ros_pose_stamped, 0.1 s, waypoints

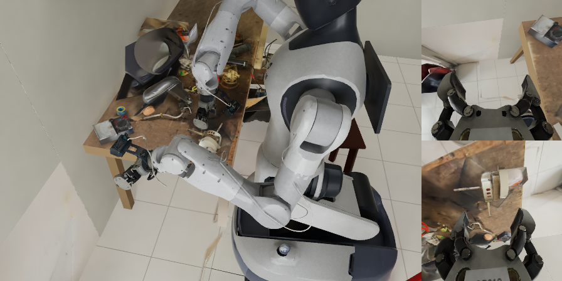R 338 -61 132, -1 5 -100, 34 94 5, 96. L 561 248 164, 81 -12 -57, -15 -99 -1, 126. Camera 180 873 1008, 10 -68 -72, -99 -15 0
right_pose: {position: {x: 0.3379, y: -0.0615, z: 0.1325}, orientation: {x: -0.172, y: -0.985, z: -0.025, w: 0.008}}
right_gripper: {position: 0.0964}
left_pose: {position: {x: 0.5613, y: 0.2480, z: 0.1645}, orientation: {x: 0.884, y: -0.069, z: 0.461, w: 0.032}}
left_gripper: {position: 0.1262}

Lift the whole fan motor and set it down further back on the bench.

right_pose: {position: {x: 0.3385, y: -0.0552, z: 0.1286}, orientation: {x: -0.154, y: -0.988, z: -0.012, w: -0.001}}
right_gripper: {position: 0.0961}
